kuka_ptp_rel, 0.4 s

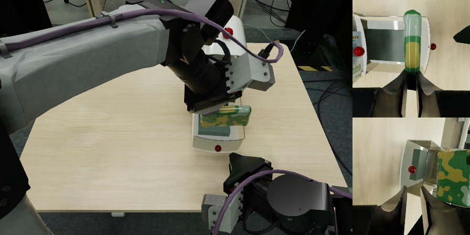R joints 74 77 22 25 31 -61, 194 -34 89, 69 58 -43, 46 11 88, 21. L joints -41 100 87 -49 23 48, 285 11 155, 8 -57 -82, -99 4 -12, 12. Camera -39 93 563, 60 -1 -80, 0 -100 1

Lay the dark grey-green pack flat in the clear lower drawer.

R: PTP_REL {A1 -2.16, A2 0.72, A3 -0.08, A4 -1.39, A5 -2.01, A6 4.76}
R: GRIP(10.0)
L: PTP_REL {A1 0.08, A2 -0.53, A3 -0.34, A4 -1.24, A5 0.65, A6 -0.52}
L: GRIP(0.0)
